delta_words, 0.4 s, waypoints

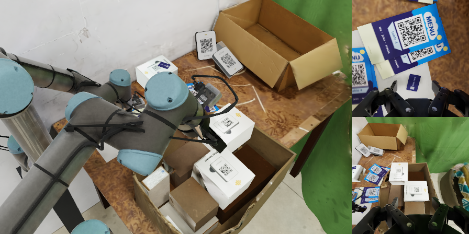R 87 694 518, 35 88 31, 65 1 -76, 87. L -214 1088 826, -7 100 -6, 42 -3 -91, 88. Camera 1126, 0 76 65, 100 0 0

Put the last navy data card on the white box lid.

R open 1 L left 14 down 26 near 6 tipaway 4 cw 13 tipright 4 close 1
